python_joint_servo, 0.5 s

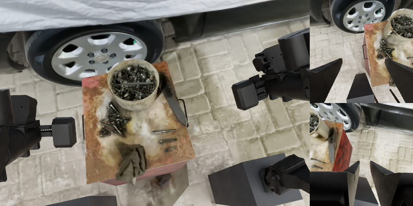R joints 13 60 65 -65 2 2, 242 -258 206, 49 9 -87, 18 -98 0, 20. L joints -7 59 64 -65 1 2, 239 273 206, 49 -9 -87, -17 -98 1, 86. Camera 32 48 759, 35 -8 -93, -21 -98 0
right.servo_j([0.233, 1.050, 1.127, -1.127, 0.028, 0.038])
right.gripper.move(0.020)
left.servo_j([-0.129, 1.030, 1.117, -1.135, 0.024, 0.033])
left.gripper.move(0.086)

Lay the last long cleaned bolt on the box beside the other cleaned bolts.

finish()
